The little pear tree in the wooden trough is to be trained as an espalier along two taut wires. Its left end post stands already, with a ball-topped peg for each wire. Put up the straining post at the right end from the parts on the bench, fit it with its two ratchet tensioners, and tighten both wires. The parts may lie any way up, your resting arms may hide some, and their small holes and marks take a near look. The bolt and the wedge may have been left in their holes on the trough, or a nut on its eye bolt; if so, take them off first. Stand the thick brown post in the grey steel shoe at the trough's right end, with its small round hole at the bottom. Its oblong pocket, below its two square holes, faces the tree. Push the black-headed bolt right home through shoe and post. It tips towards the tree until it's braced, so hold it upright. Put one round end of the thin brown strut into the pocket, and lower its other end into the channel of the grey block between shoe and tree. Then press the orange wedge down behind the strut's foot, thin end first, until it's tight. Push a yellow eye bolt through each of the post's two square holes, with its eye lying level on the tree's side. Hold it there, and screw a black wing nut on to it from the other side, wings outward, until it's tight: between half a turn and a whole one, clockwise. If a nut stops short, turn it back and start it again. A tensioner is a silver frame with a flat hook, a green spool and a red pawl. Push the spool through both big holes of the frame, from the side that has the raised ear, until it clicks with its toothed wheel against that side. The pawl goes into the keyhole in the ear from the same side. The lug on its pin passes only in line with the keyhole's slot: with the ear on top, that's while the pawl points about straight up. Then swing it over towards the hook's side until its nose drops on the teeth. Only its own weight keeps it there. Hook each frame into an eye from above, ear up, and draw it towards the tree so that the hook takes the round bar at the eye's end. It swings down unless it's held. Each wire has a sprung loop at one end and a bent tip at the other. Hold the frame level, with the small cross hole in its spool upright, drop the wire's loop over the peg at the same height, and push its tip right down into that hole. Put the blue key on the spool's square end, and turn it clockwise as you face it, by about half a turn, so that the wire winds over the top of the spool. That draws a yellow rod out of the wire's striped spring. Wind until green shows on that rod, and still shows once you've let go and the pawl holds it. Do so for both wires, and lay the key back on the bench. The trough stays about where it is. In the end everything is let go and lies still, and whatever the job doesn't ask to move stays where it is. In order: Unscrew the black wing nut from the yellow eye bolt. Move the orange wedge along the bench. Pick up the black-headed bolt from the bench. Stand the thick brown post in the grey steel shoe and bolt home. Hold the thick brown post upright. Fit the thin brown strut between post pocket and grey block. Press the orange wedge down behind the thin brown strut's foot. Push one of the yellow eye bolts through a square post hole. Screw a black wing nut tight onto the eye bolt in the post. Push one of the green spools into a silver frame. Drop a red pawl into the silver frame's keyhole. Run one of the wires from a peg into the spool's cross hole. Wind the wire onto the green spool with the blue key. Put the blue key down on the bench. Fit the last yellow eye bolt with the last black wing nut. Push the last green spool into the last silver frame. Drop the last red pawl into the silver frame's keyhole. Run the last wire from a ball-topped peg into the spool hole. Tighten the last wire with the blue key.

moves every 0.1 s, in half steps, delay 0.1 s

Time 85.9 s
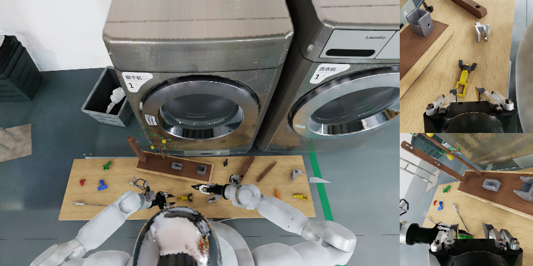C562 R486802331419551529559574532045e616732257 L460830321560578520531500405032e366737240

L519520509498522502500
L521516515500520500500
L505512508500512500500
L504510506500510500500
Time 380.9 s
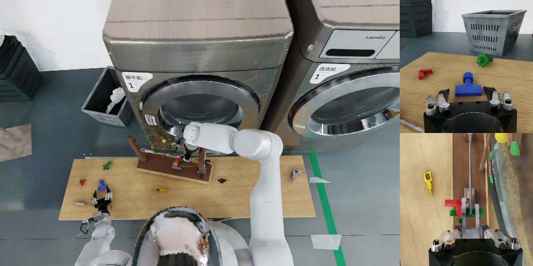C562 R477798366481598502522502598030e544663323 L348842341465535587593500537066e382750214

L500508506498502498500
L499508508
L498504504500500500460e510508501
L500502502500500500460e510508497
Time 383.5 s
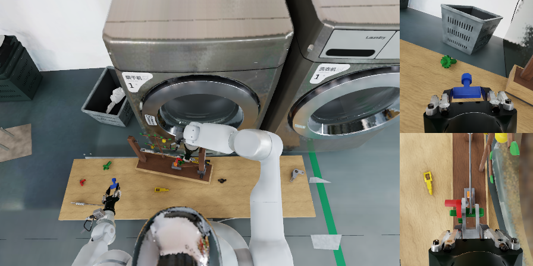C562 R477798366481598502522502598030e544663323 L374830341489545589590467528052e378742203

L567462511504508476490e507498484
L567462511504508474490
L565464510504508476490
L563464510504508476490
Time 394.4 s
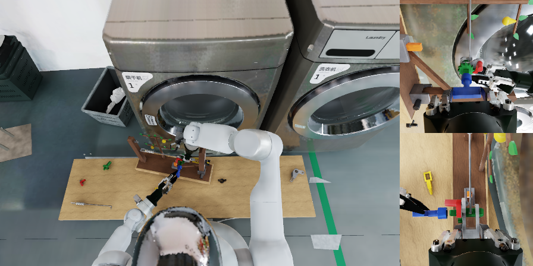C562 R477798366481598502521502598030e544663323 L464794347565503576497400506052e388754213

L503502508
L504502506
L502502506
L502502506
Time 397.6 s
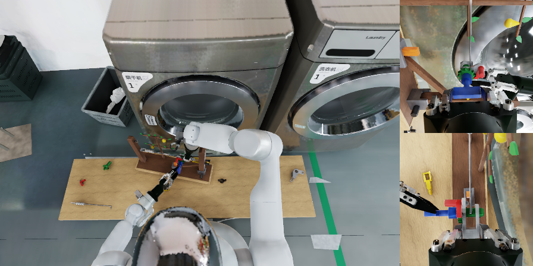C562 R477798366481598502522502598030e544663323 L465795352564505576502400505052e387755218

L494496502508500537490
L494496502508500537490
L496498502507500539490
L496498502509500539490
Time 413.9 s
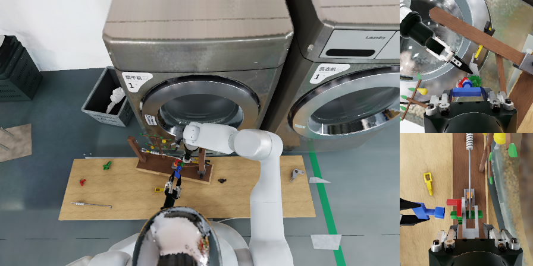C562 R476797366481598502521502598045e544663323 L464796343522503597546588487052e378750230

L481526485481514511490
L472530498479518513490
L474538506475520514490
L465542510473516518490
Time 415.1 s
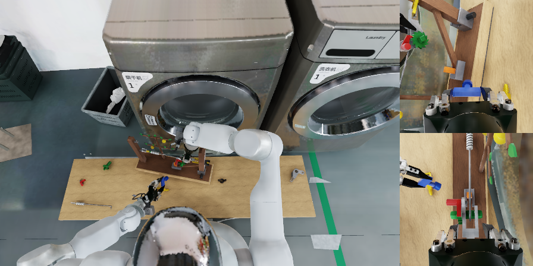C562 R476797366481598502521502598045e544663323 L441819343536558573507576435052e358725239

L440534502477502516490
L441524508483502515490
L444520504481500513490
L436524502477500514490
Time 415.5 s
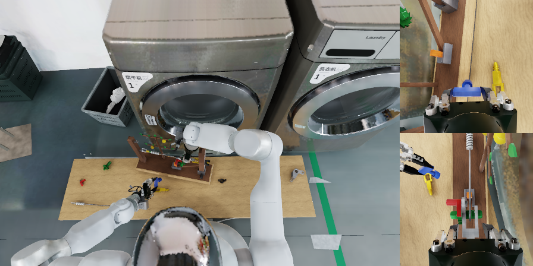C562 R476797366481598502521502598045e544663323 L431826342531573561498565424052e356721242

L439518506483500513490
L437514506481498513490
L430516499477496514490
L441508506483496513490e500500506
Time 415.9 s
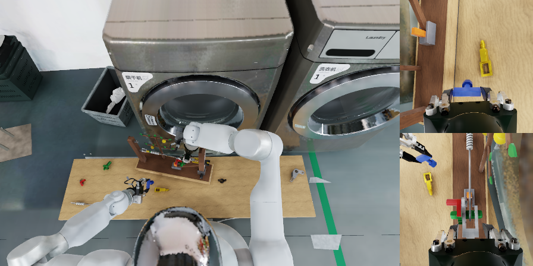C562 R476797366481598502521502598045e544663323 L419829342524583550493553416052e355718244

L442508500481496511490e502502506
L434508496477494512490
L448502502485494509490
L448498502483492509490
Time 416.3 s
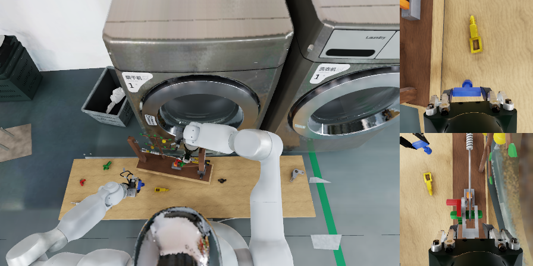C562 R476797366481598502521502598045e544663323 L406831341514591538492539408052e355717246

L437500490473490512490
L456496501483492509490
L464496498482492507490
L461498485476490506490
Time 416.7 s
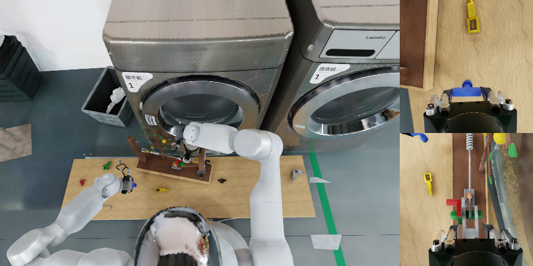C562 R476797366481598502521502598045e544663323 L397831338506597522495522403052e356718250

L464492502483490507490
L472500496483490507490
L478504493480490505490
L484502499488494503490
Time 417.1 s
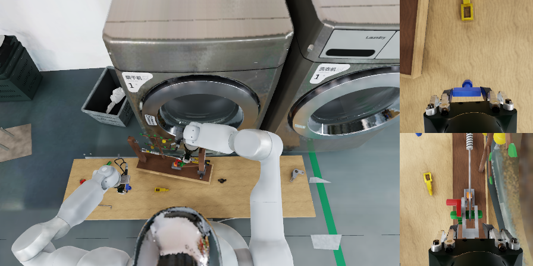C562 R476797366481598502521502598045e544663323 L390830337500600508501508400052e358719254

L490510501494496502490
L496518496492496501490
L498514498494496500490
L498510502
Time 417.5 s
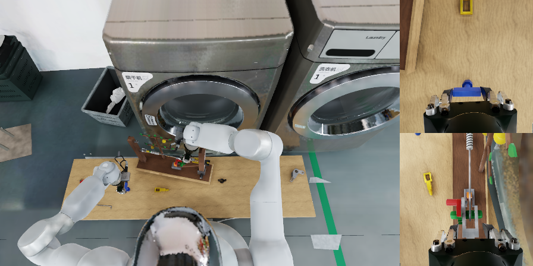C562 R476797366481598502521502598045e544663323 L389832337499600504503504400052e359721257

L498512500
L502514500
L502514498e508516497
L502512498e508516497
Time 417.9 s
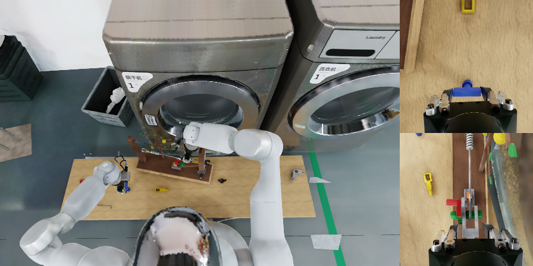C562 R476797366481598502521502598045e544663323 L389834337499600504504504400052e360723258

L504506500
hold
hold
hold
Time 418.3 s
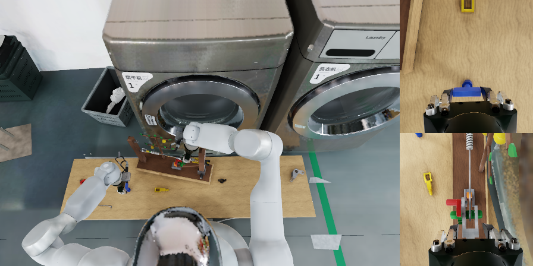C562 R476797366481598502521502598045e544663323 L389835337499600504504504400052e361724257

L500502500500500500514
L500502500500500500511
L500500500500500500509
hold
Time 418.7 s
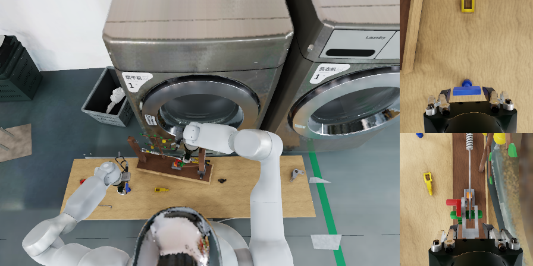C562 R476797366481598502521502598045e544663323 L389835337499600504504504400061e361724257

hold
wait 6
R506478500 L500480498502502502500
R510456501 L500458496
R506448494500496500500 L498456496506508504500
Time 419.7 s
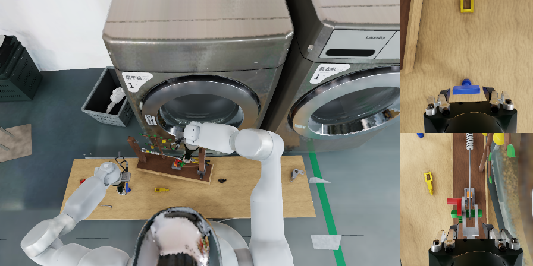C562 R477793367481598503521501598045e545660322 L389831336498600504503504400062e359722256

R501452482500492498500 L496464500511512509500
R494458468502484496500 L498480498517518513500
R491464459504476496500 L500488498519524515500
R489478449506470494500 L504492504519526515500
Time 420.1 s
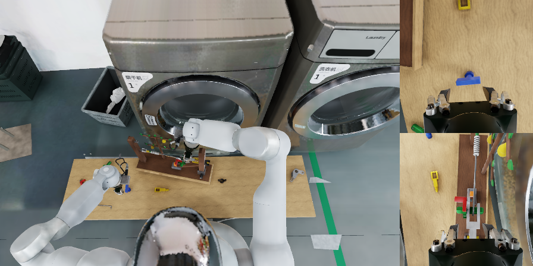C562 R477785363483598503513500599045e546652319 L387826337491598515493514401062e357718253

R490486447507466492500 L507490515519526515500
R493496449507464492507 L513488519519528515496
R501500454507464492507 L516484523519528515500
R509508458505464490507e500494498 L522482524519528513495
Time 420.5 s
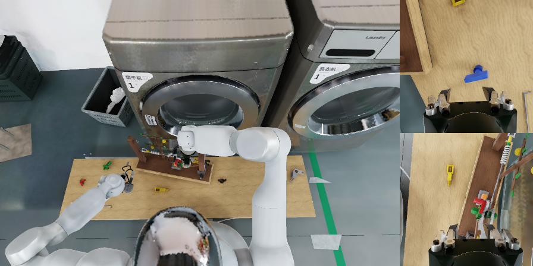C562 R476782354486599505489494599049e543646316 L387824341484593532471526408060e355715250

R513512463505464490500e508502501 L526482526519530513500e499504488
R510514465505466492500 L530482524517530513500e501506488
R514516467507466492500 L538478527517530511500
R522520469507464492505e512508505 L544476527517532511500
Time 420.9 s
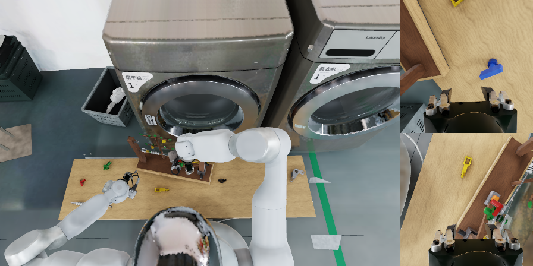C562 R479784347492599508460490591054e544645316 L393819349483584551446535424057e355715248

R526524472507464492505e523518510 L547480523515532511500
R526528474505468492506 L549478523515530511500
R528530478505466492500 L553476524515532509500
R535536482507466492500e519524511 L561478520515534509495
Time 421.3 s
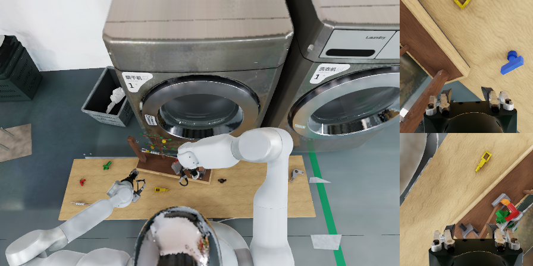C562 R484789344494599511440488579060e545646317 L401815353488577562429538440057e355715248

R541540485507466490500e533534516 L557478518513532511495
R539544483503468492500 L563480514511532509495
R541544489505466492500 L565478514513534509500
R551550493507466490505e527536514 L566482508511534509500
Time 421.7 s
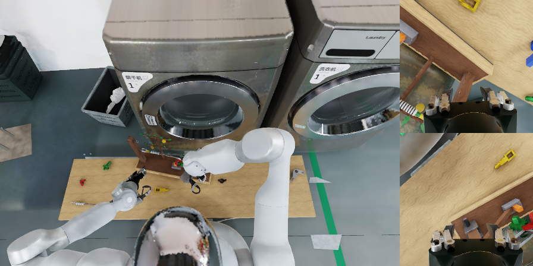C562 R491797342497599515421488560061e548651319 L412810357499570572414536464052e355716249

R555556492505466490505e539550517 L566486504511534509500e504512498
R553556494502472494500 L564486504511532509500e504514498
R554554502505472492500 L560492498507530509500
R540540499504480494500e532538508 L542494499504522506500
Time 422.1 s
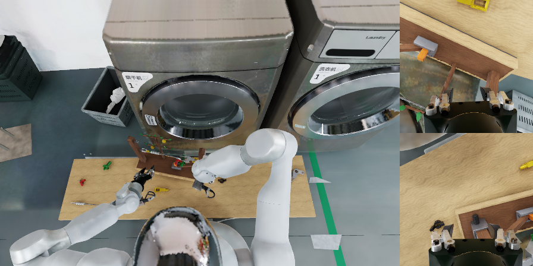C562 R501807343498598520408490538065e553658321 L425807359513564576406531489051e356717249

R540540501502480494500e542546509 L538496497504520506495
R544546505502478496500 L546494497506524506495
R546544507504482494500 L544498495506522504500
R547546509504482494500e528540504 L538498495506522506500
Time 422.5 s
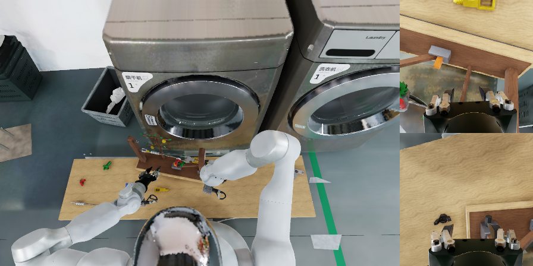C562 R510817344498597523402493521065e558666323 L435806358523561575404526508047e356718251

R547552513504480494500e536548504 L539502491503524508500
R551552511502484494500 L537502492503522508500
R549550515502484494500 L541504487503526508500
R553552520504482494500e524540500 L549508483503532510500
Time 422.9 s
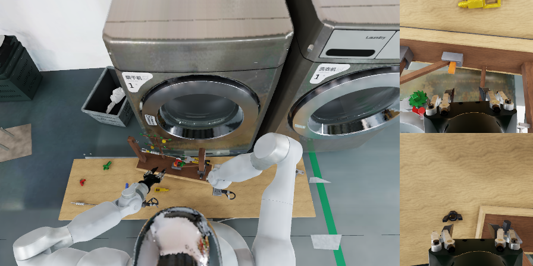C562 R519827347498597526400496506065e562673323 L443806356533561572406520527047e357718252

R537534513502490496500e530532498 L529506490501520508500
R528520506500498498500 L527508488501520508500
R517516511502494498500 L537512480501530510500
R514514505 L538518474501534512495
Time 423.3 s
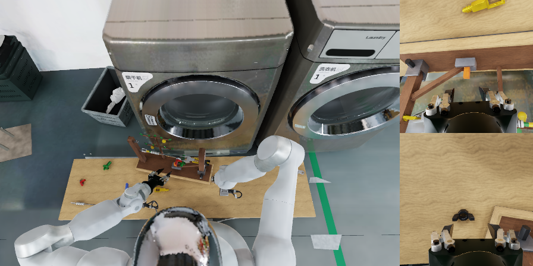C562 R524832349497596527400498499065e566677323 L451808352543563565412513545047e357718254

R506506500e518514497 L532520474501534514495e504506506
Re522512495 L526526472499534516500e504506506
L520524473499534514500
L510526475497532516500
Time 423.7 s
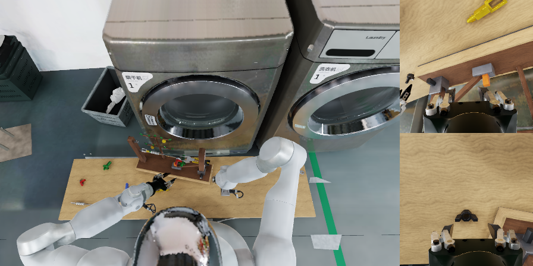C562 R525833349498596527400498499065e567679323 L457812346551568553426504567043e358719256

L504532472497532516500
L500532474497532516500
L490536473495532520500
Re516508495 L482532477495532520500
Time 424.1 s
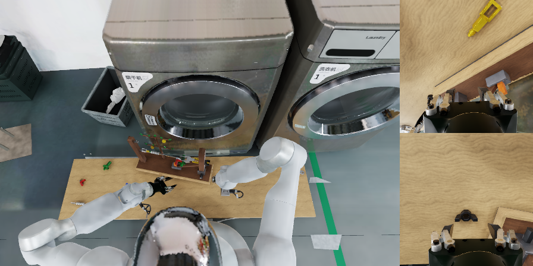C562 R525833349498596527400498499065e568679323 L457819340553576537445498583043e358718259

Re516510495 L476534476495530520500
L463536479495528520500
L459534481493530520500
L447534488492528524500
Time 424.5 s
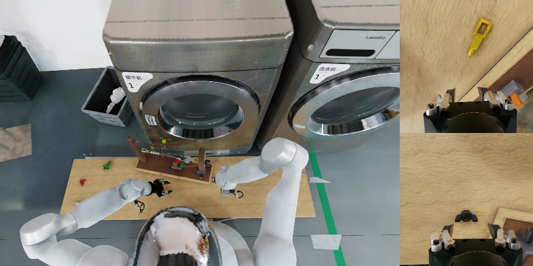C562 R525833349498596527400498499065e569680322 L452825335549584524464495593043e359716263

L442532492492526524500
L438528498491524521500
L439524506493520520500
L451516511495516516500
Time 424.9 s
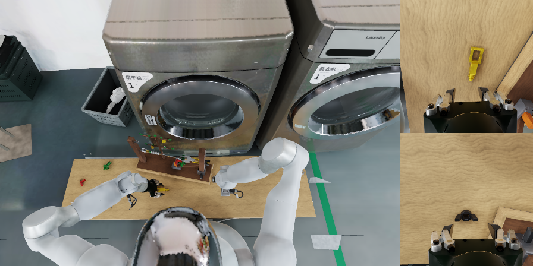C562 R525833349498596527400498499065e570680322 L441831334538592510483497599043e360714269

L463514508495512512500e510478537
Re512506497 L469510512497510510500e509472539
Re512506497 L469508510497508510500
L476508506497506508500
